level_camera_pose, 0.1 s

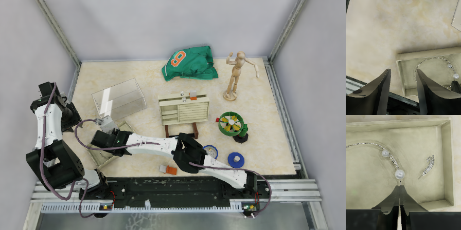R -276 911 382, -30 73 62, 84 -11 53, 1. L -454 817 414, -17 94 28, 86 1 51, 35. Camera 952, -3 87 50, 100 3 0
R431728346470573562584489553001 L387704354483594528586501551035

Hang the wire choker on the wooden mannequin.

R430717345465570563584494553000 L387704354483594528586501551036
